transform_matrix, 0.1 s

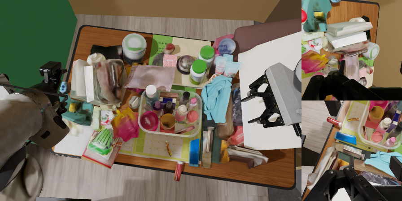R 352 -281 300, -13 49 -86, 97 26 -1, 61. L 380 231 371, 57 -5 -82, 82 -6 57, 87. Camera 148 -10 1034, 29 1 -96, 4 -100 0
right matrix: -0.218 0.967 -0.134 0.352 0.835 0.256 0.487 -0.281 0.505 -0.006 -0.863 0.300; gripper: 0.061
left matrix: 0.078 0.820 0.567 0.380 0.997 -0.060 -0.050 0.231 -0.007 0.570 -0.822 0.371; gripper: 0.087

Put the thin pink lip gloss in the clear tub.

right matrix: -0.222 0.966 -0.131 0.352 0.834 0.258 0.487 -0.280 0.504 -0.001 -0.864 0.301; gripper: 0.060
left gripper: 0.088
